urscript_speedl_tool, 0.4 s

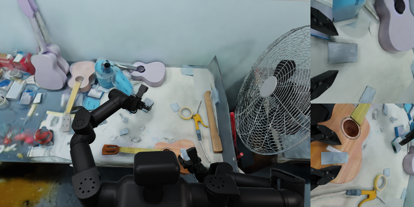R 198 1159 296, -23 76 61, 92 -4 40, 58. L -62 1188 654, 26 87 42, 85 0 -53, 93. Camera 1249, 1 87 49, 100 -1 0

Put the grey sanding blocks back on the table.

speedl(in_tool([-0.019, 0.003, 0.006, 0.02, 0.03, -0.01]), a=5) # right
rq_move(116) # right
speedl(in_tool([-0.001, -0.001, 0.001, 0.00, 0.00, 0.00]), a=5) # left
rq_move(36) # left
